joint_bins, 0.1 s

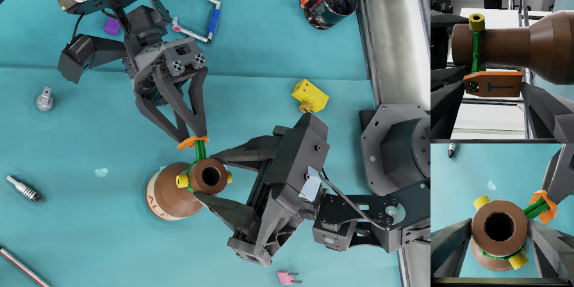R joints 17 2 22 -50 45 80, -41 -18 164, 35 61 -70, 86 -50 0, 43. L joints 29 40 1 -84 97 -139, 20 -8 130, -95 -31 2, -2 2 -100, 47. Camera -114 199 696, 19 -38 -90, -9 -92 37

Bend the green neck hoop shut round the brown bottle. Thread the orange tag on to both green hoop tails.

128 128 128 128 128 128 0 127 128 129 128 127 128 9
